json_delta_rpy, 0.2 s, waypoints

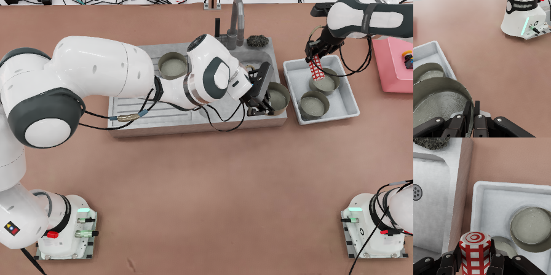R 533 -348 197, -1 18 -98, 26 -95 -18, 38. L 323 -174 195, -24 -68 -69, -93 37 -5, 9. Camera -99 33 1037, 36 1 -93, 0 -100 -1

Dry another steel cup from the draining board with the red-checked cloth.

{"right": {"position": {"x": 47.3, "y": -9.0, "z": -37.3}, "rotation": {"roll": -6.1, "pitch": 5.7, "yaw": -3.9}, "grip": 0.00}, "left": {"position": {"x": 12.0, "y": -16.4, "z": -19.6}, "rotation": {"roll": 1.4, "pitch": -1.1, "yaw": -0.1}, "grip": 0.00}}
